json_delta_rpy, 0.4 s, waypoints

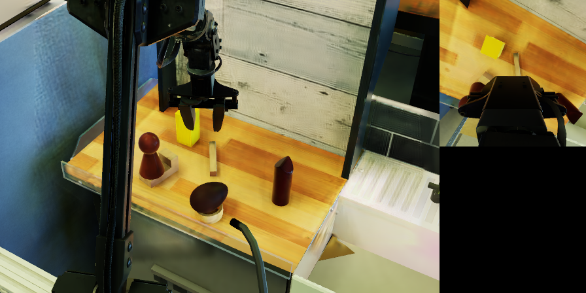R 362 139 86, 9 2 -100, 45 -89 2, 28. Camera -192 -222 604, 65 39 -65, 52 -86 0

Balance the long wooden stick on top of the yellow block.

{"arm": {"position": {"x": 9.0, "y": -8.4, "z": -70.2}, "rotation": {"roll": -0.9, "pitch": 4.8, "yaw": 5.9}}}
